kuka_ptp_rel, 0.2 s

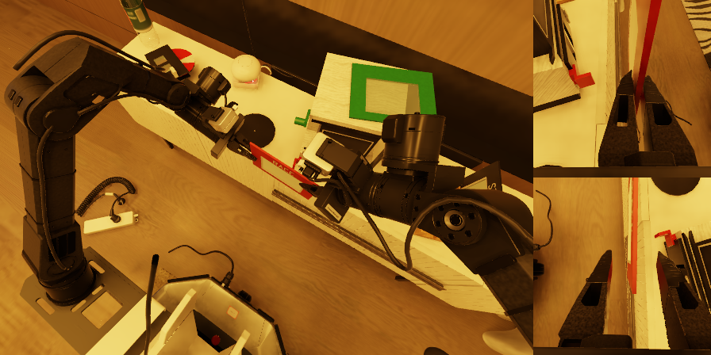R joints 42 102 -107 41 11 -53, 368 -12 510, 13 67 -73, 99 -4 14, 32. L joints -8 104 -75 16 -66 78, 384 130 422, 2 -95 -31, -99 2 -12, 4. Camera 183 -33 919, 32 21 -92, 54 -84 0

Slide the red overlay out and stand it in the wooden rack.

R: GRIP(32.0)
L: PTP_REL {A1 0.00, A2 0.03, A3 0.06, A4 -0.10, A5 0.00, A6 -0.03}
L: GRIP(0.0)
